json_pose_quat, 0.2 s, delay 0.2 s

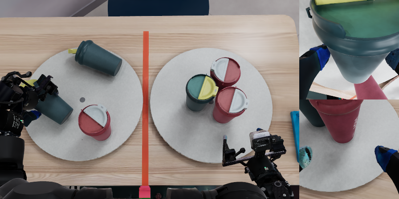R 219 -267 116, 84 19 -50, 21 -98 -1, 90. L 315 299 84, 22 -17 -96, 74 -61 28, 75. Camera 16 -22 964, 34 2 -94, 2 -100 -1
{"right": {"position": [0.219, -0.267, 0.116], "rotation": [0.058, -0.862, -0.091, -0.495], "gripper": 0.090}, "left": {"position": [0.315, 0.299, 0.084], "rotation": [0.126, 0.895, 0.423, 0.064], "gripper": 0.075}}

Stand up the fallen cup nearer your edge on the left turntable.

{"right": {"position": [0.219, -0.267, 0.115], "rotation": [0.057, -0.862, -0.091, -0.495], "gripper": 0.091}, "left": {"position": [0.324, 0.297, 0.096], "rotation": [0.132, 0.912, 0.367, 0.131], "gripper": 0.058}}
